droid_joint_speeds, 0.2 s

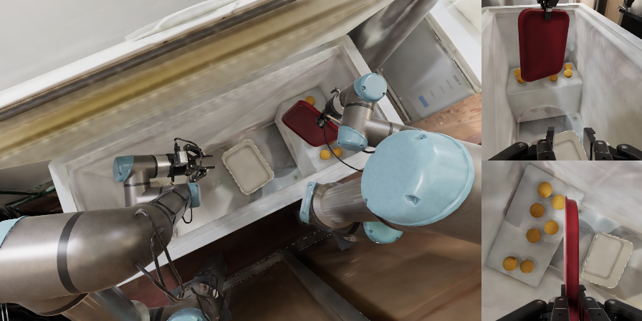R joints 49 -87 148 -154 -81 -67, 356 -391 627, 14 7 -99, -40 92 0, 12. L joints 70 -54 130 -175 -140 -100, 406 45 607, -20 -74 -64, -96 27 -1, 37. Camera 201 27 1551, 16 -9 -98, -48 -88 0

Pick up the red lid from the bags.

[-0.23, -0.10, -0.08, 0.04, -0.37, 0.42, 1.00, 0.00, 0.00, 0.00, 0.00, 0.00, 0.00, 0.58]
